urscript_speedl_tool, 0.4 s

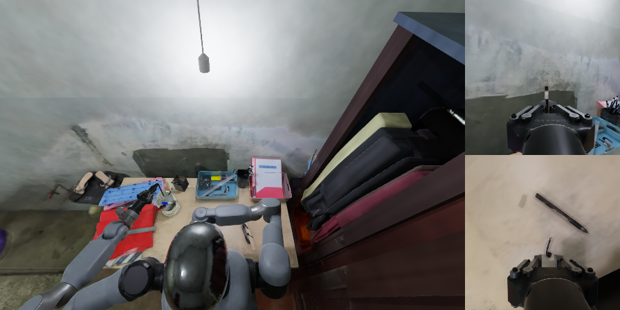R -166 1192 281, -9 99 -13, 85 1 -52, 24. L -421 944 521, 42 4 91, 91 -5 -42, 6. Camera 1238, 1 79 62, 100 -2 0

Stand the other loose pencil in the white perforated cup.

speedl(in_tool([-0.018, 0.005, 0.010, -0.01, -0.03, 0.03]), a=5) # right
rq_move(192) # right
speedl(in_tool([-0.003, -0.022, 0.002, 0.00, 0.00, 0.00]), a=5) # left
rq_move(255) # left
